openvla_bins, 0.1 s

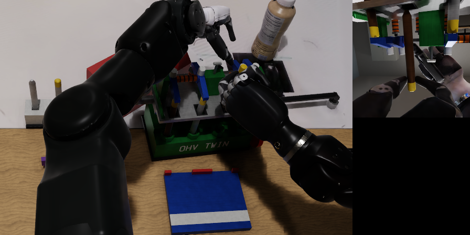R 110 -75 755, 0 -72 69, -98 -15 -15, 11, tips 0 98 169, -1 133 177, -14 100 120, -32 100 119, -50 103 119. L 104 -131 854, 51 58 64, 11 -78 62, 56, tips -2 88 168, -6 155 175, 7 102 116, 26 106 115, 44 111 111. Camera 759, 16 -60 -78

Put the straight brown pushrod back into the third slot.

128 131 131 128 128 128 0 128 128 128 128 128 128 128 128 128 128 128 128 128 128 128 128 128 128 128 128 128 159 128 128 128 128 128 128 128 128 128 128 128 128 128 128 128
